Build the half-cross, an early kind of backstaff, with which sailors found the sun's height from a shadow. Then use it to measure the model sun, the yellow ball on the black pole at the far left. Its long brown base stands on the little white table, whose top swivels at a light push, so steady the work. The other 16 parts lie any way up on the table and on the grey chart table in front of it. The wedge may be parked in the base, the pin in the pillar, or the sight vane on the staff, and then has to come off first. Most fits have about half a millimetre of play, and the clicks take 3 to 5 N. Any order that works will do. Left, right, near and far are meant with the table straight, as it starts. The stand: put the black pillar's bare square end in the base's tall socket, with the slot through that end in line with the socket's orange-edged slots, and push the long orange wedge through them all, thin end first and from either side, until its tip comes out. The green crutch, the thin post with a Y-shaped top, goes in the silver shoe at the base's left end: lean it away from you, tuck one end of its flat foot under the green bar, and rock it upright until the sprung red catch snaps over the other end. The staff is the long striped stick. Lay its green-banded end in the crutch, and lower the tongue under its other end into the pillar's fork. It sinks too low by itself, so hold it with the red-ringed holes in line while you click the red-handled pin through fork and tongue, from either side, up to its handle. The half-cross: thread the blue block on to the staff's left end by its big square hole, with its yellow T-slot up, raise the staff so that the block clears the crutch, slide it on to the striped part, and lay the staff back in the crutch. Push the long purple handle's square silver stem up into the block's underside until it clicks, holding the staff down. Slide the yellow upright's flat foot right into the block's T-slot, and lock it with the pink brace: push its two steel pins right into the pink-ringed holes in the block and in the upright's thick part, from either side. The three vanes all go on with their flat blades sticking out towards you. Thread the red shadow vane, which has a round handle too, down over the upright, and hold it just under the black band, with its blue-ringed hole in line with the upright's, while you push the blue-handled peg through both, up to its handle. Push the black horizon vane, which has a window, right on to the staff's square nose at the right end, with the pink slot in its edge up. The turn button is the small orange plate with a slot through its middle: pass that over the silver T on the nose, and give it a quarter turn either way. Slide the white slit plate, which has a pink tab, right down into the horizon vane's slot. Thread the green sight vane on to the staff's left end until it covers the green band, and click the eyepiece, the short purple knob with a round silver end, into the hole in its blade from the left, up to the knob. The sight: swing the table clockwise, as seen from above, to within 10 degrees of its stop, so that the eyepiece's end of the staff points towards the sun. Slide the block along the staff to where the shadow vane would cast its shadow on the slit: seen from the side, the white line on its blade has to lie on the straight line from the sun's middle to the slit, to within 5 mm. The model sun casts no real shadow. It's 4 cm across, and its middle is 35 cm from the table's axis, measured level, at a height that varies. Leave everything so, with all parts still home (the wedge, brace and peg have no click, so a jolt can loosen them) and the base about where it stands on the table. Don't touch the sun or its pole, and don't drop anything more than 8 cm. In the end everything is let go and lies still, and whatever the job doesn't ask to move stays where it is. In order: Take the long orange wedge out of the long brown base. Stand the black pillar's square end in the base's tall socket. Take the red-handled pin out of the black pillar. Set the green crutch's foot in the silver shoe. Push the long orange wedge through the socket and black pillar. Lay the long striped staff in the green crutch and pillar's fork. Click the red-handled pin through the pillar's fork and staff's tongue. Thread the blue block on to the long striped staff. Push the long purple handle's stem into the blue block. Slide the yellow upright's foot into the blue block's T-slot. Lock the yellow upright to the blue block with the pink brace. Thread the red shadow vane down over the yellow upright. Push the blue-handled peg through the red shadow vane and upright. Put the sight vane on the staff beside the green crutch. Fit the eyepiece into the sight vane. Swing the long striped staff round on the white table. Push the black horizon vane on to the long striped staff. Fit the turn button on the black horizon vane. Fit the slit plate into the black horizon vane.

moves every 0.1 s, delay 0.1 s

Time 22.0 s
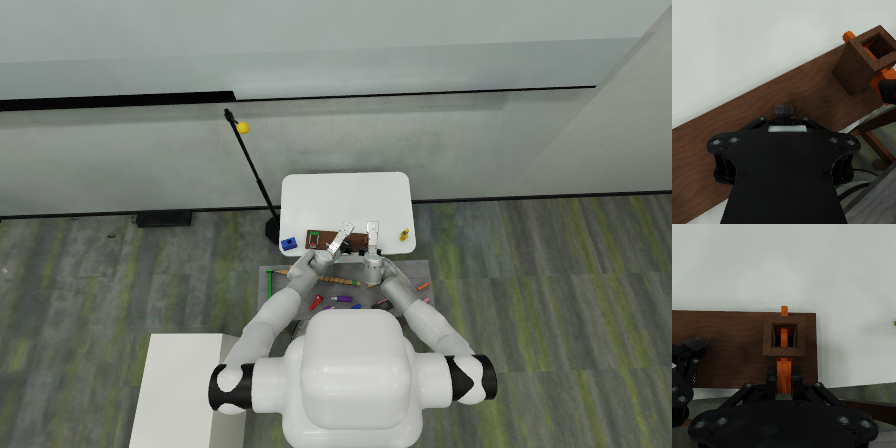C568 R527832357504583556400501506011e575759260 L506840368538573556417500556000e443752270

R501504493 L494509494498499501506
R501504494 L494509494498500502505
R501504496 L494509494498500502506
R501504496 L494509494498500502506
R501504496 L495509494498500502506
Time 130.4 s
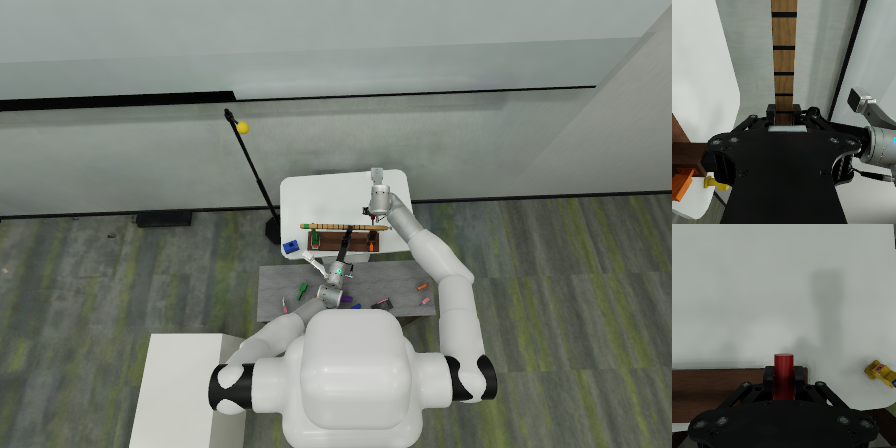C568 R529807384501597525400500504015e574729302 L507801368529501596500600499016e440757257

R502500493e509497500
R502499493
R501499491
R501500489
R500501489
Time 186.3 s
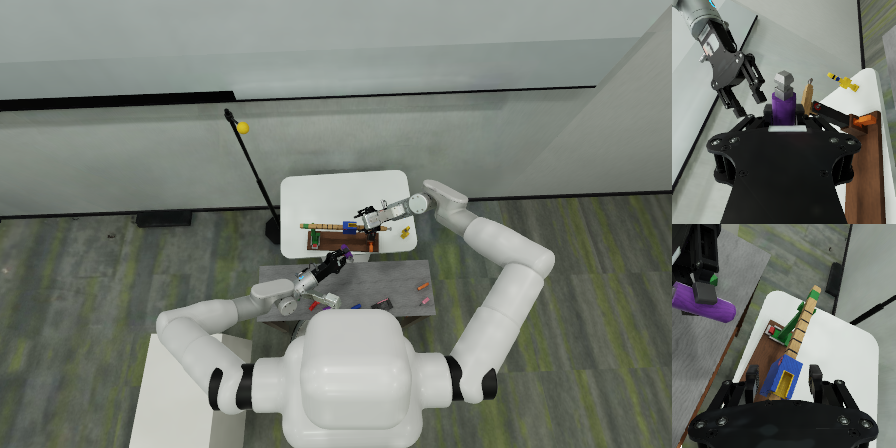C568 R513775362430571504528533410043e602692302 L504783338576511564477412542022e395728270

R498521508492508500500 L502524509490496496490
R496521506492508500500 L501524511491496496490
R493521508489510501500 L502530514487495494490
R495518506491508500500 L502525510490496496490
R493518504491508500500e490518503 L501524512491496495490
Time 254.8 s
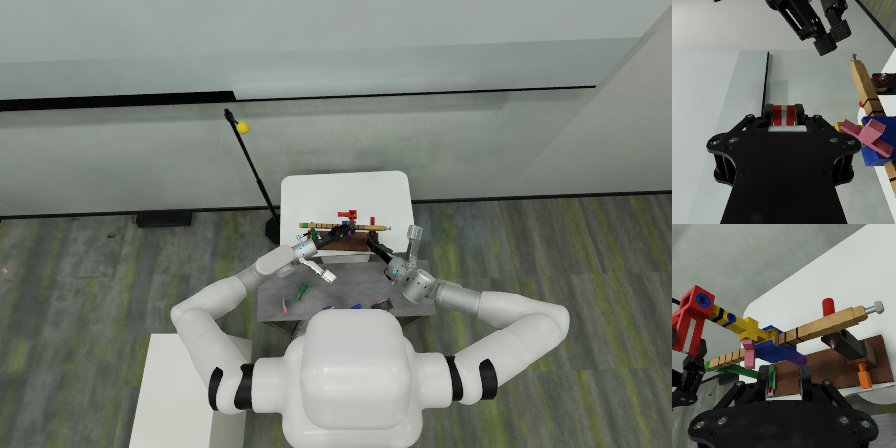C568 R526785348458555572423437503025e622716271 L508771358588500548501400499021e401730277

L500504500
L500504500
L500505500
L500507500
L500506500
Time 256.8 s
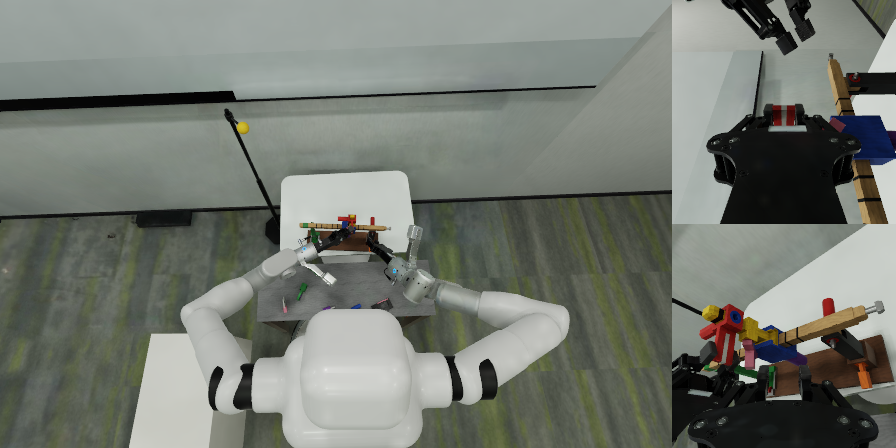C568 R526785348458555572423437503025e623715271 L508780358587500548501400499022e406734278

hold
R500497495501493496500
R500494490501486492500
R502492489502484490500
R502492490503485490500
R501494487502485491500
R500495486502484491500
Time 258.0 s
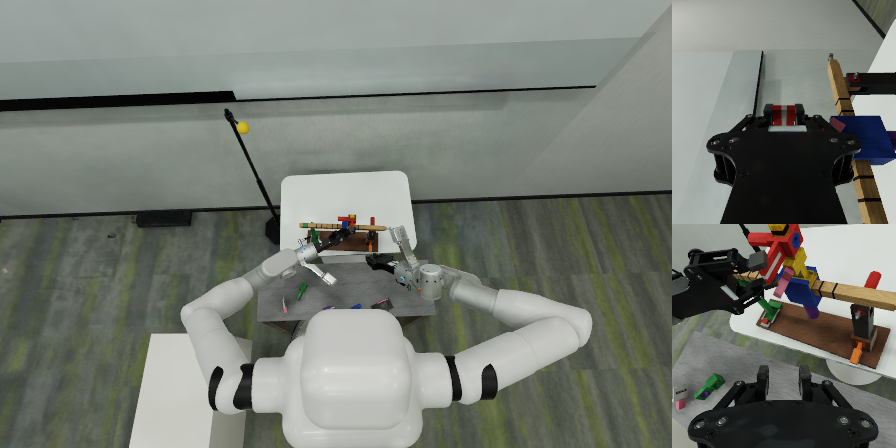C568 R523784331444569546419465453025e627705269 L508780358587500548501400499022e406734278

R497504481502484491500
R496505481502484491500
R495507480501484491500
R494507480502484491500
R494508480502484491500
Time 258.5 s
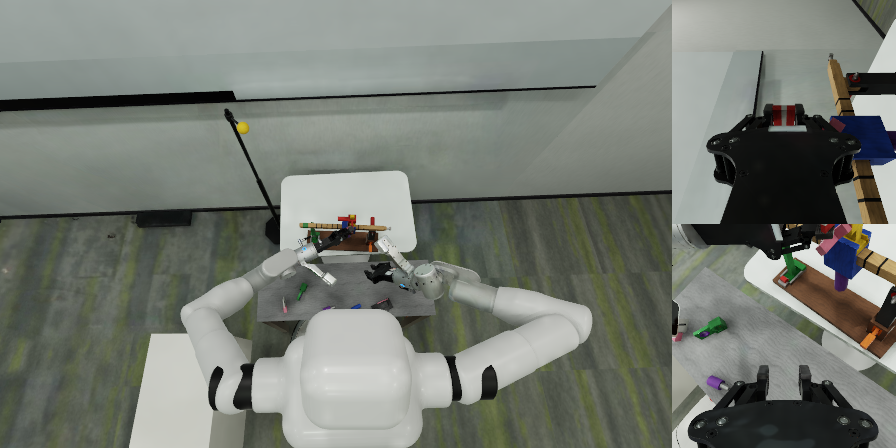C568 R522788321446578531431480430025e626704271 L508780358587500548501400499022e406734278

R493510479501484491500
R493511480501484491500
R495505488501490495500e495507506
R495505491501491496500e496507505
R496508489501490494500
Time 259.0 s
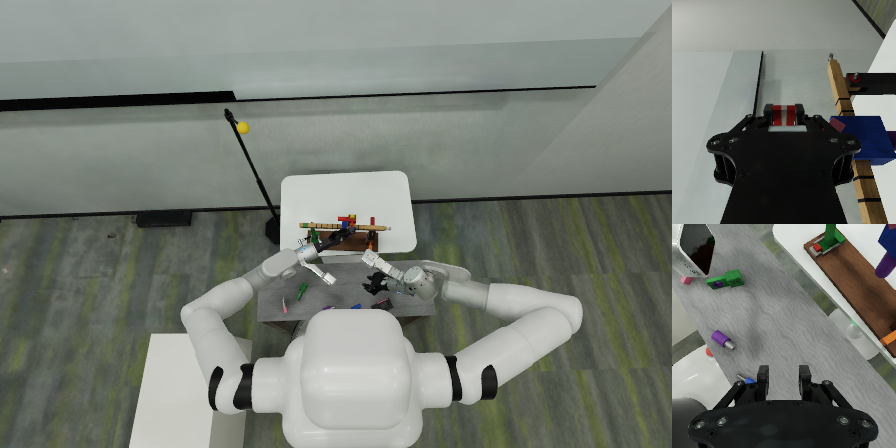C568 R520793313451584521447490416025e623706275 L508780358587500548501400499022e406734278

R496509488501490494500
R497505494501494497500
R498504495500496498500
R499505495500495497500
R498505495501494497500
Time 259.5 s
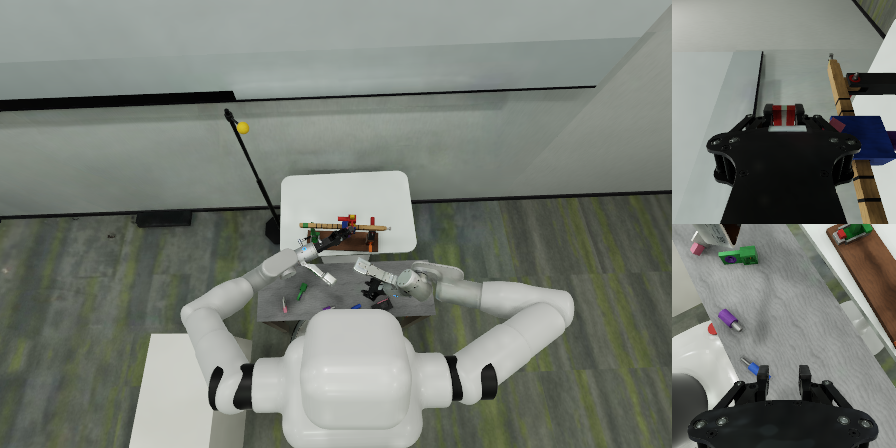C568 R519797308455588515457493410025e621708279 L508780358587500548501400499022e406734278

R498504496501495497500
R499504495500495497500
R498504496501495497500
R499503498501497498500
hold
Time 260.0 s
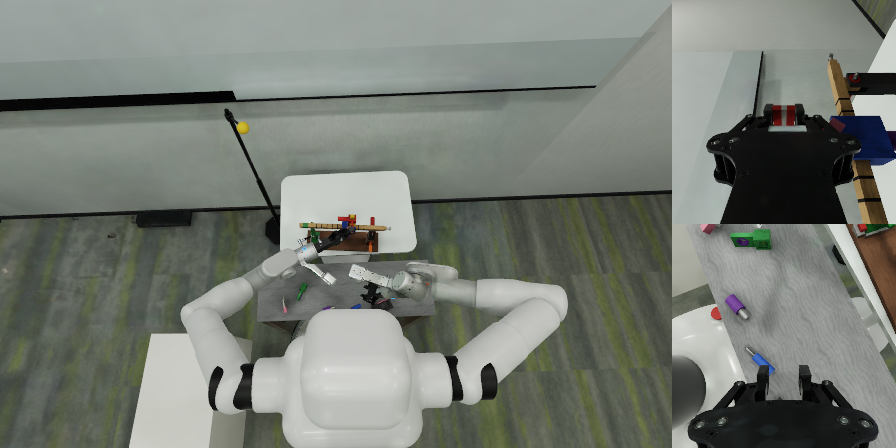C568 R518799305457590513464496407025e619709282 L508780358587500548501400499022e406734278

hold
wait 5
R498507495500493496500
R496515489501487492500
R493517486501484491500
R494517486501484491500
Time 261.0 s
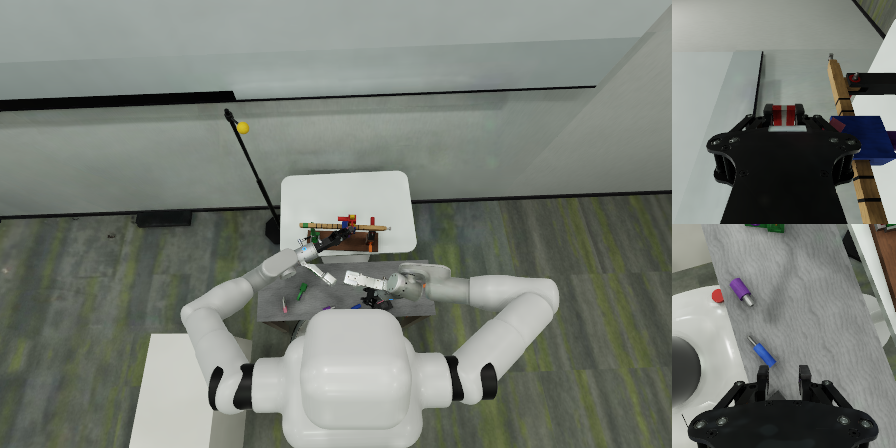C568 R518804302465593508478500402025e614710287 L508780358587500548501400499022e406734278

R494518490501484491500
R494519490501484491500
R495519493501483491500
R495520494501483491500e466495528
R496520498501484491500
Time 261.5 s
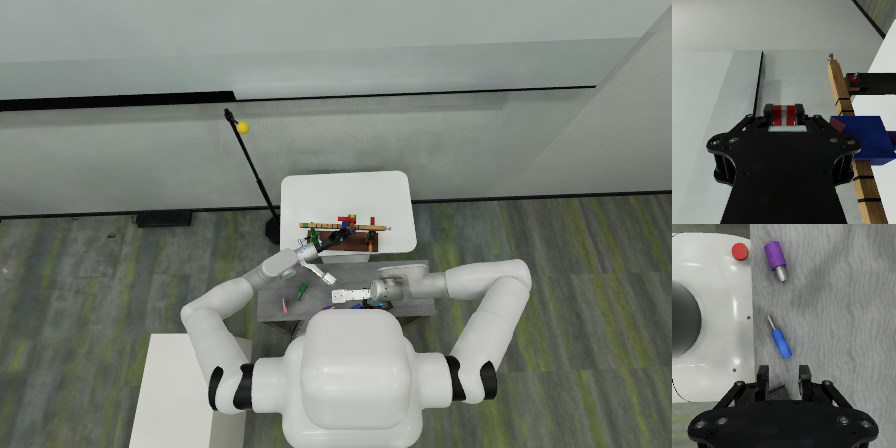C568 R517814298480598502507503400025e600712299 L508780358587500548501400499022e406734278

R496520500502484491500
R496520502502484491500
R497521502501483491500
R497522505501485492500e457494517
R497521506501488493500e463497512
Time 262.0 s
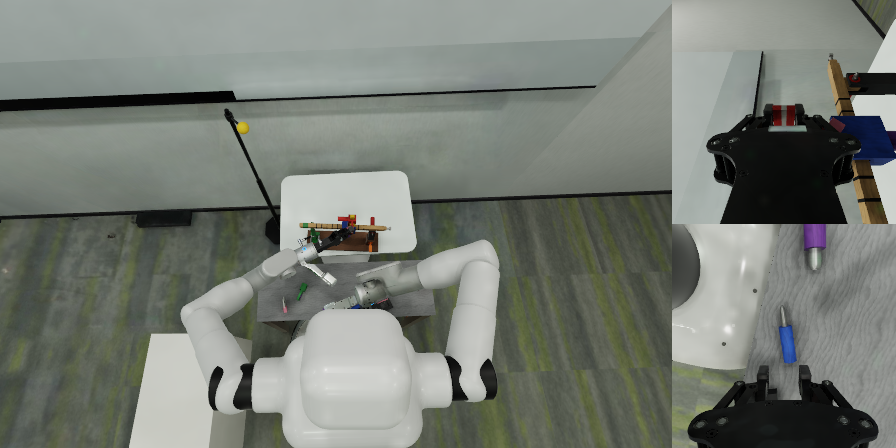C568 R516825298495600500534502406025e583710308 L508780358587500548501400499022e406734278

R498515505501492495500
R498512502501496498500
R499512499
R499512497
R499510497
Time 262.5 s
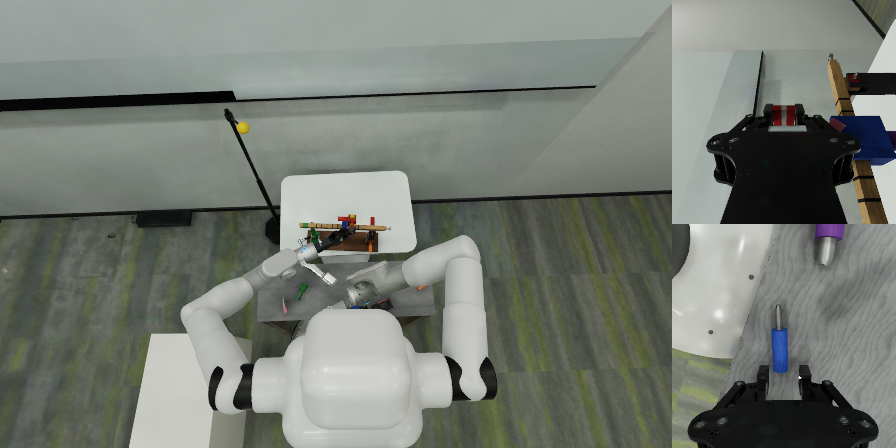C568 R516831300500600502541501409025e573711311 L508780358587500548501400499021e406734278

R499508497
R500507497
R499508498
R499508498
R499505497
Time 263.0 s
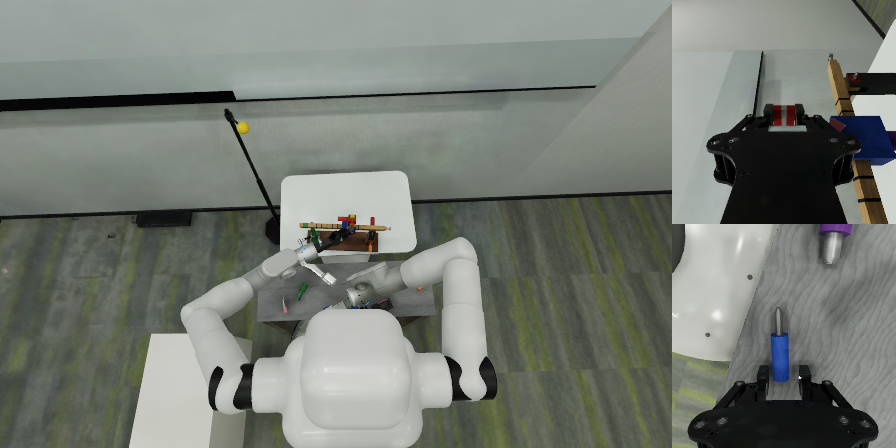C568 R516835300500600502541501409025e573713310 L508780358587500548501400499022e406734278

R499503497499499500474
R499501498499499500474e504505498
R499501498499500501485e505505497
R500501497499501501487
R500500498500501500487
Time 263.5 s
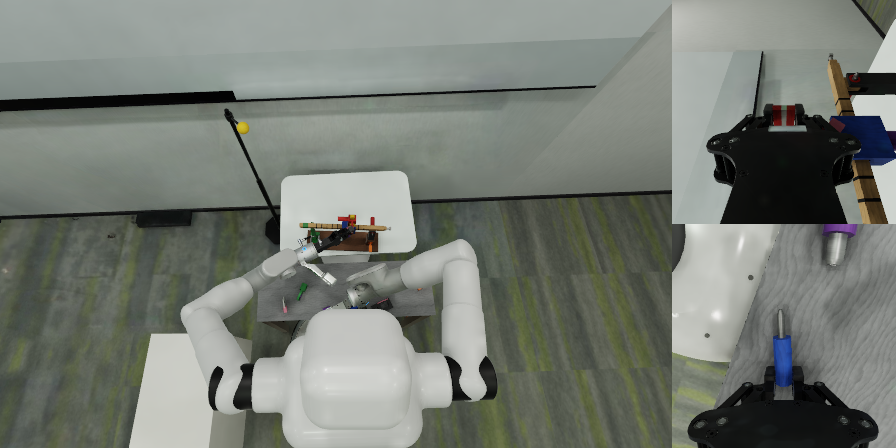C568 R515835300500600501542501409013e573715310 L508780358587500548501400499021e406734278

R500500498500500500487
R499500497
R499500497
R499500498
R499500498
R499501498
R499501498
R499500498
R499500498
R500500498
R500500497
R499500497
R499500498
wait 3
R500484500
R500467501
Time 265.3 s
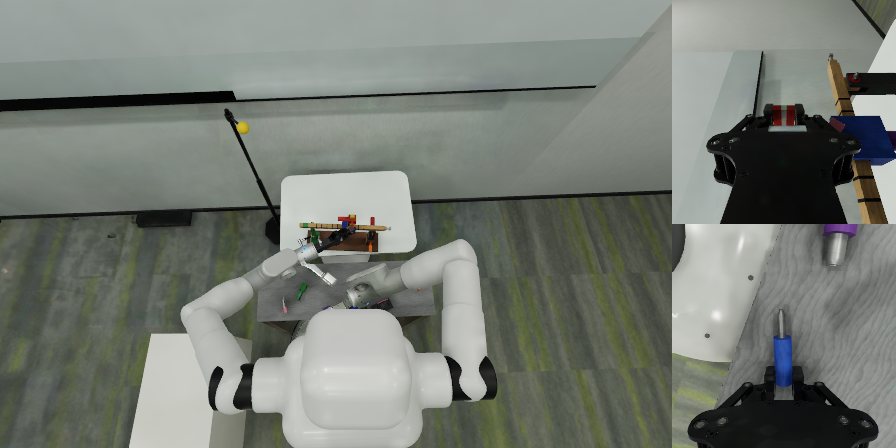C568 R516834299500600500542500409013e574712310 L508780358587500548501400499021e406734278

R502452510
R504447515501502500490
R508447523502505500490
R510449528502507501490
R514453534502508501490
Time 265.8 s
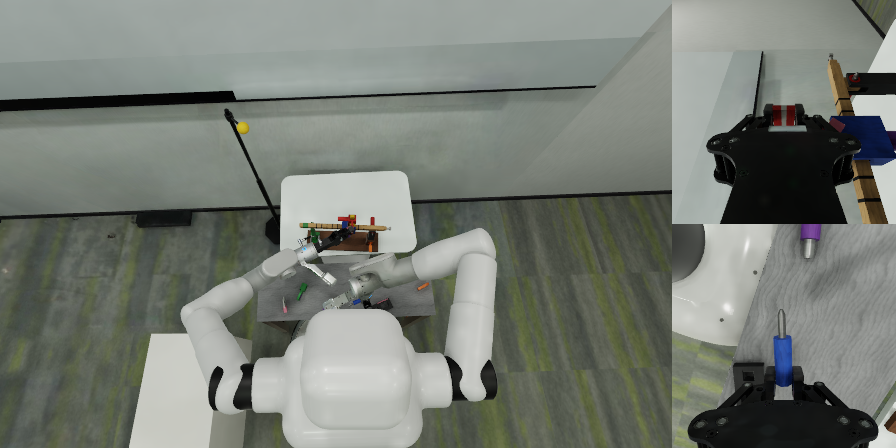C568 R518810304500600500537500407013e582697311 L508780358587500548501400499021e406734278

R515455538502508501490
R516458542501507501490e515457493
R517460544502507501490e512459492
R520463549503508499490
R519465548502508500490
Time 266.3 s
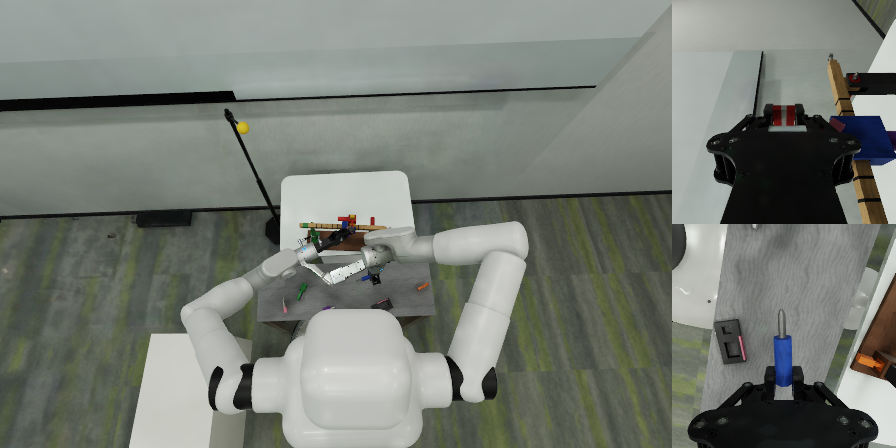C568 R526790323500600500526500403013e589680308 L508780358587500548501400499021e406734278

R516472544502507500490
R514477539502506500490
R512481534501506500490
R512483535501506500490
R512485536502506500490
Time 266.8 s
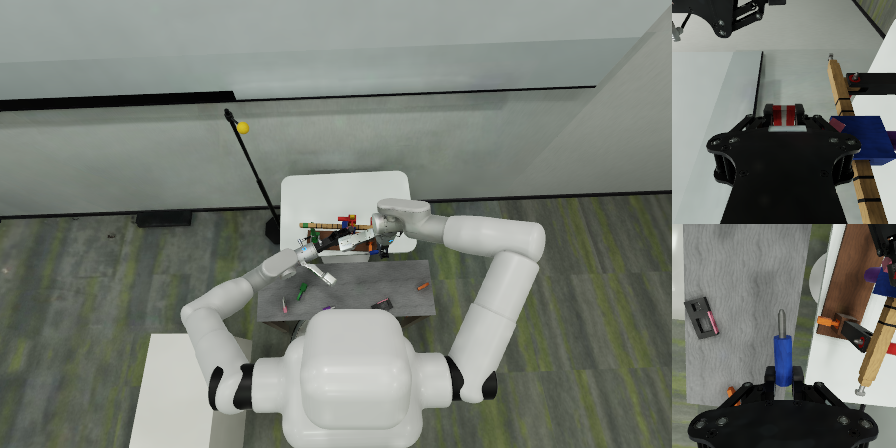C568 R533779341499600501515501401013e591672306 L508780358587500548501400499021e406734278

R511486536502506500490e498500501
R508489536501507500490e494505504
R503493537500508501490
R502496535500507500490
R496504529500506500490
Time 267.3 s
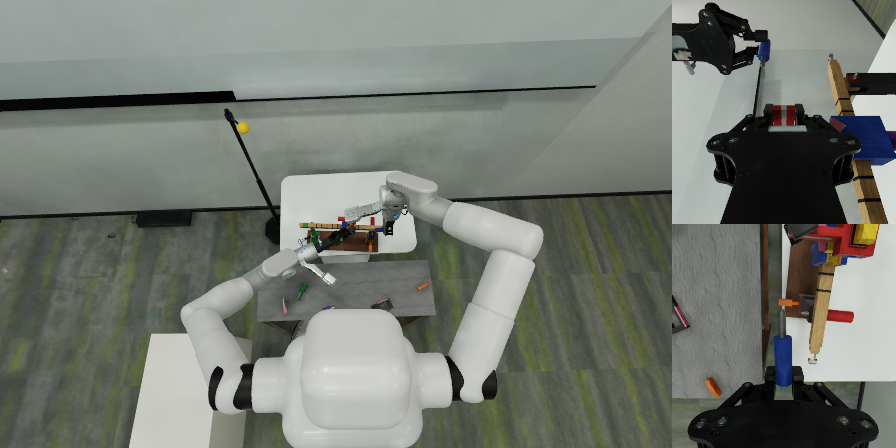C568 R537774359500600502503502400013e587673308 L508780358587500548501400499021e406734278

R491511521500505500490
R489514513500503500490
R491511510500503500490
R494507507
R493504504
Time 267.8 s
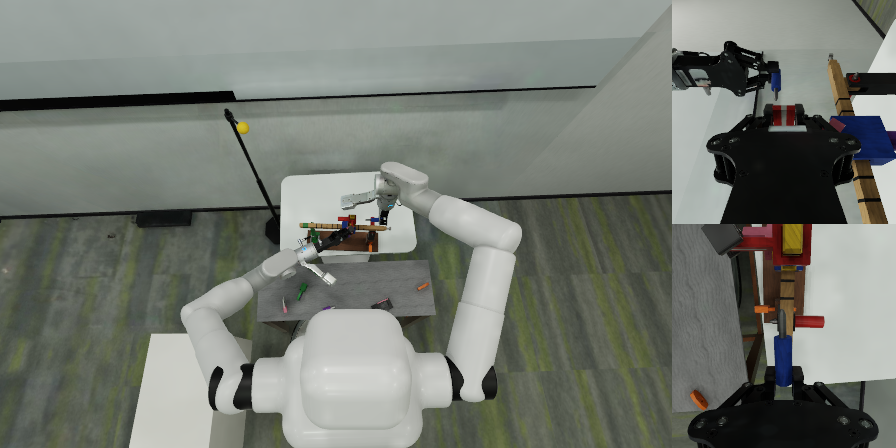C568 R533779366500600503497503400013e580677311 L508780358587500548501400499021e406734278

R491503501
R490503500
R491503500
R492502500
R492502500
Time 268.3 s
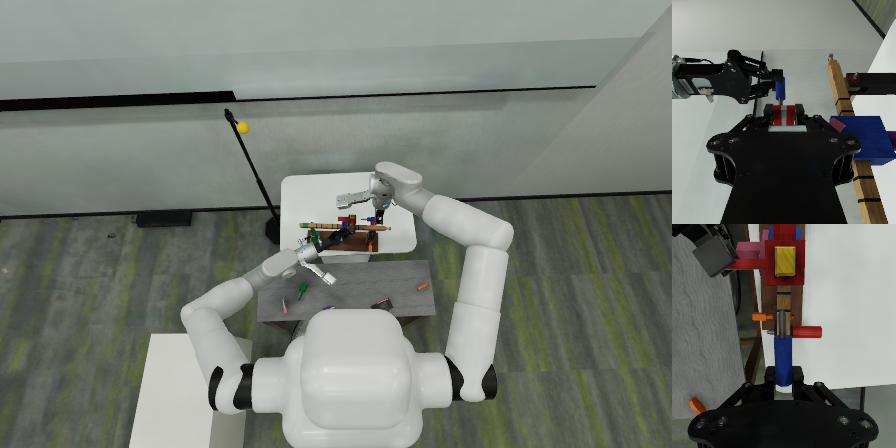C568 R530780367500600502497502400013e577679312 L508780358587500548501400499021e406734278

R493502501
R496501500
hold
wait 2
R497500500500501501504 L500499500500500500504
R496501500500503502500 L500498501
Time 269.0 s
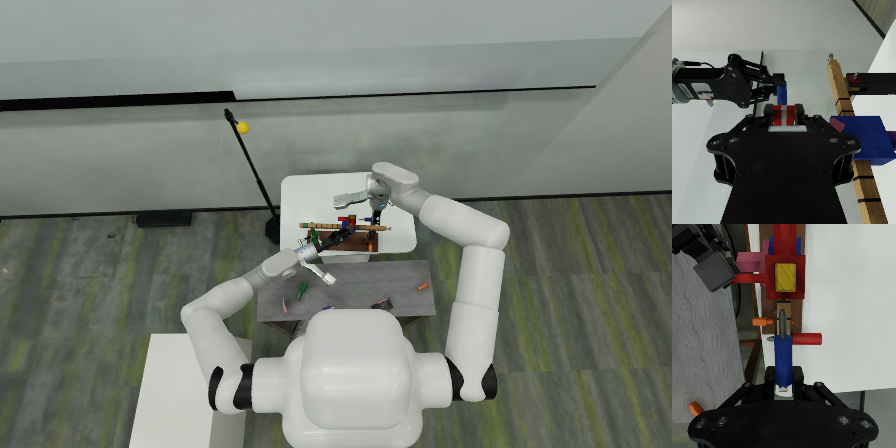C568 R528781367500600503496503400013e576679313 L508780358588500548501400499021e406734278

R496501500 L500499501
R496501500
R496500501
R495500500
R496501500
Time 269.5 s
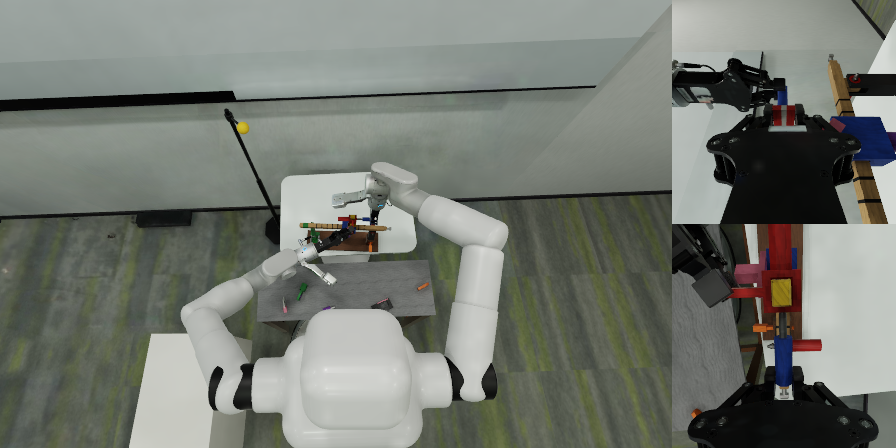C568 R526781367499600503494503400013e575680313 L508780358588500548501400499022e406734278

R495500500
R494500500
R493500500
R491500500
R491500500
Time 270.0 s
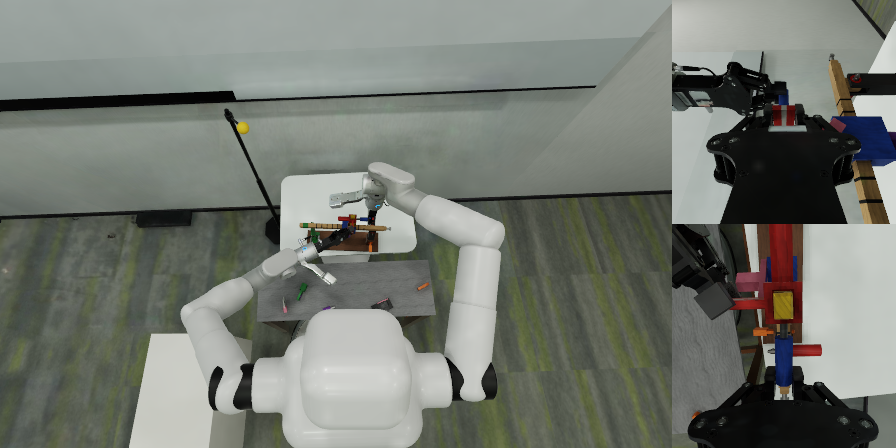C568 R523781367499600503494503400013e573681313 L508780358588500548501400499022e406734278

R493500500
R493500500
R493500500
R493500500
R493500500
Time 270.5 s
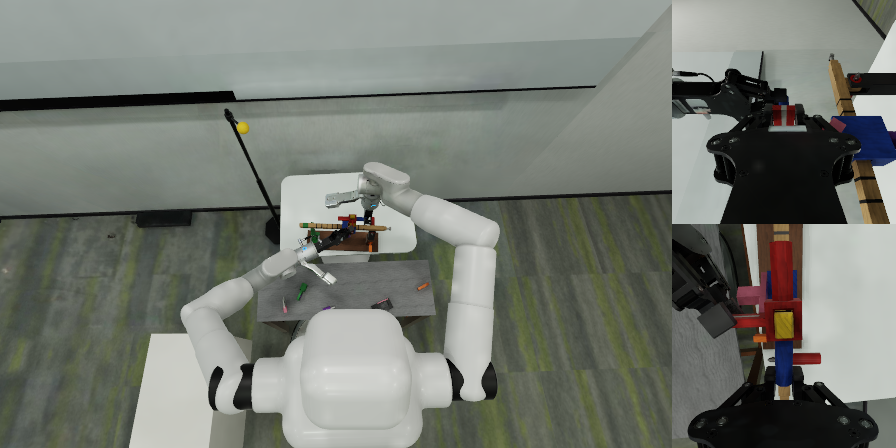C568 R521781367499600503494503400013e571681314 L508780358587500549501400499022e406734278

R495500499
R496500499
R496500499
R496500499
R496500499
R496500499
R496500499
R496500499
R498500499
R499500499
R499500499500500501515
R499500500500500501515
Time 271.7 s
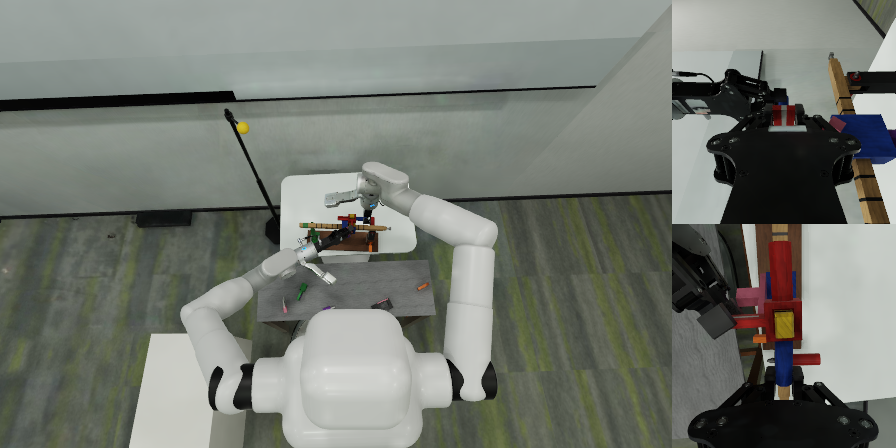C568 R520781367499600503493503400016e571681314 L508780358588500548501400499022e406734278

R499500500500500500511
L497501501
L497501501
L498501501
L498500501
L498500501500499500515
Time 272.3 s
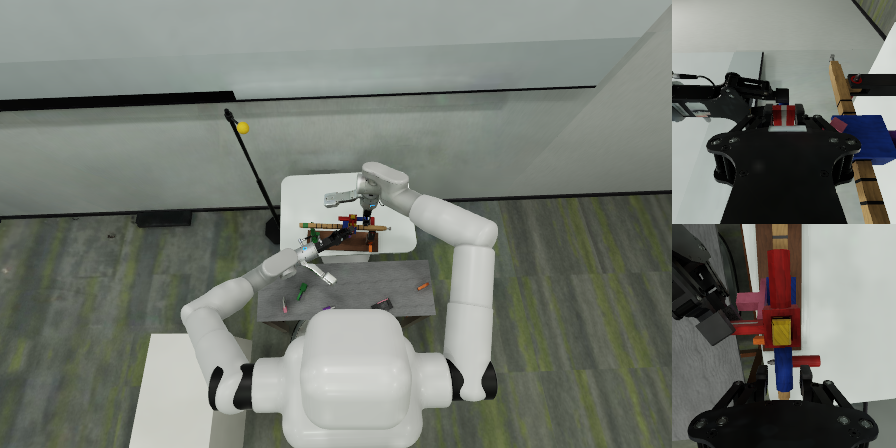C568 R520781367499600503493503400027e571681314 L509780358588500548501400499022e406734278

L498501501500499500515
L498501501500500500511
L498501501
L498501501
hold
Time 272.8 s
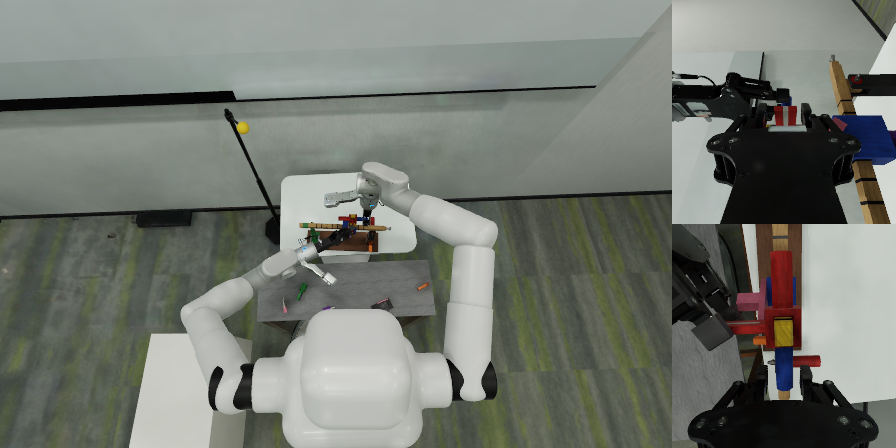C568 R520781367499600503493503400027e571680314 L508780358588500548500400499035e405733277

hold
R500485500 L486501494
R500470500 L473501487
R500472503 L477503488
R500473495502498507500 L486503489499503507500
R499470484503496513500 L487502490499506512500
R501472487503497512500 L487499495500504510500
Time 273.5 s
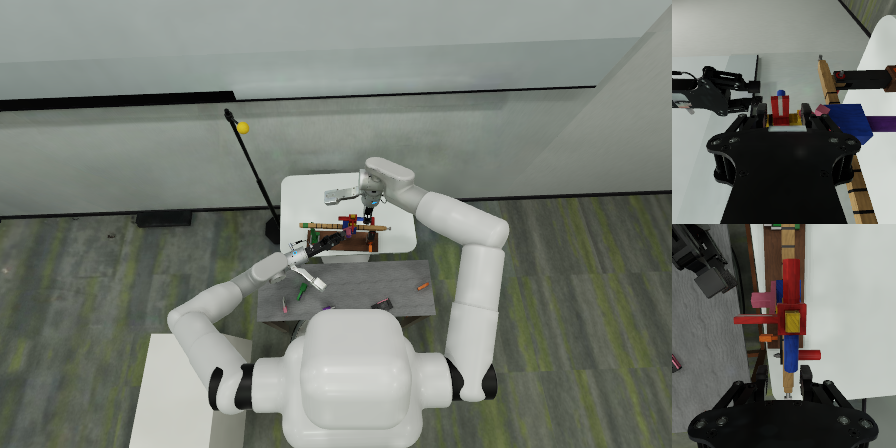C568 R520769364491600504496503400027e579675311 L499781352589509545510400500035e398728274

R502476486504498513510 L487501491500505512500
R501477482505498517510 L484506485499507516500
R503481479504501519507 L478506485499507517494
R504487480504504519500 L480507483500508517494
R504496481504506518500e548525468 L479510481500508517489
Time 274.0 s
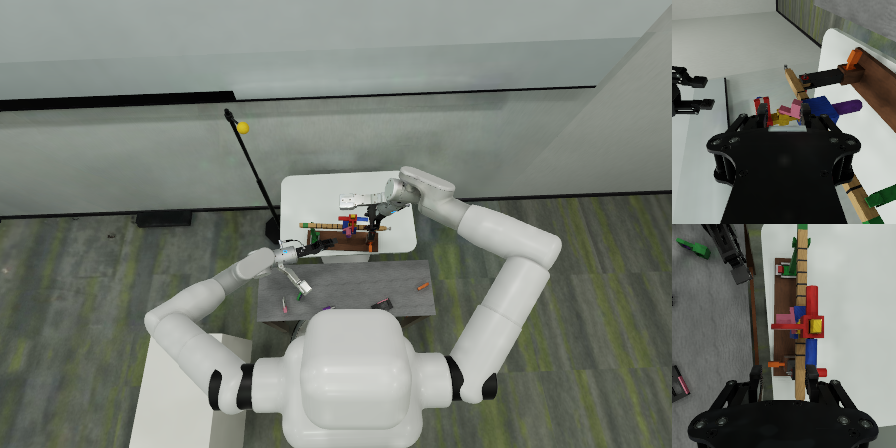C568 R520760355464593511495510401037e602676300 L490785345588534534536407499030e389719272

R505502482503508518500e543528467 L479511481499507517492
R505508483502510517500 L479514479499507517494
R506511485502512516500 L480514479500508517500
R505515487502513515500 L479516478499508517500
R506518488501514513500 L480516479499507517500
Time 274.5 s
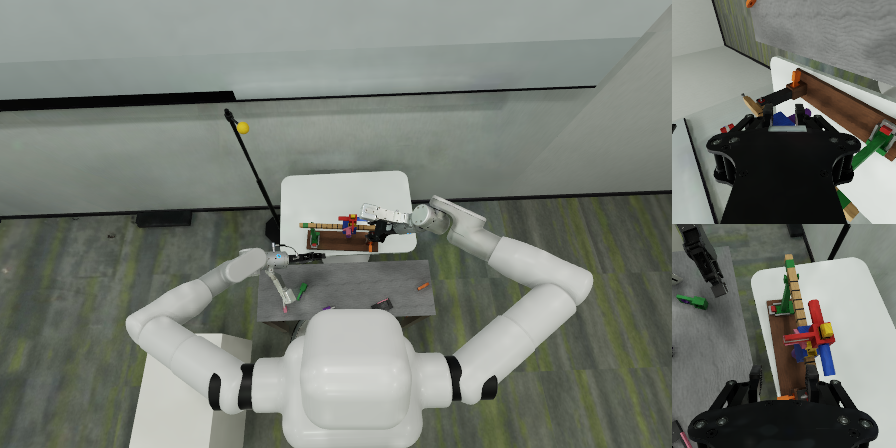C568 R522763349442578526474512404037e619687286 L479793334577561521563423493022e384711269

R506521489500515512500 L480517479499507517500
R505523490500515511500 L481518479499508516500
R505526491500516509500 L482520480500507516500
R505528492499517508500 L482521480500507517500
R504528494498517508500 L484521479499508517500
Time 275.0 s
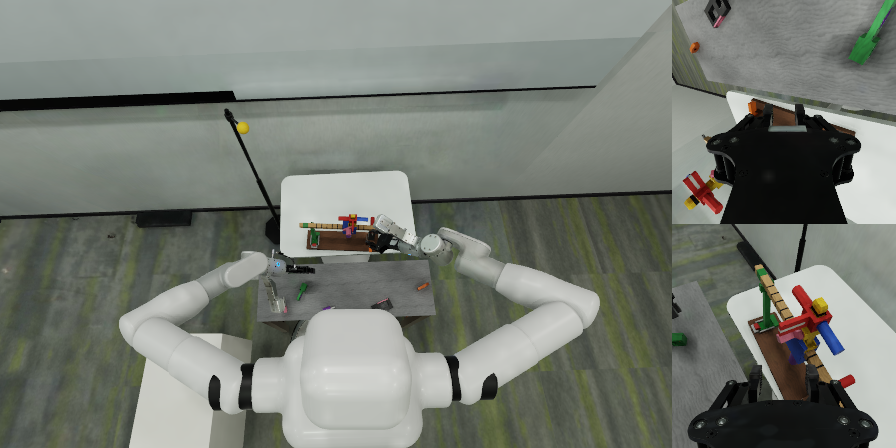C568 R524774347439566545446507416037e624695277 L468804323556582512583446485022e383709269

R503529496498517507500 L486520482499508517500
R503530497498517505500 L488521483499508517500
R501531498497517504500 L489521484499508517500
R501530501497518504500 L490521486498507516500
R500529503498518503500e488528508 L491521488498507516500e514514513
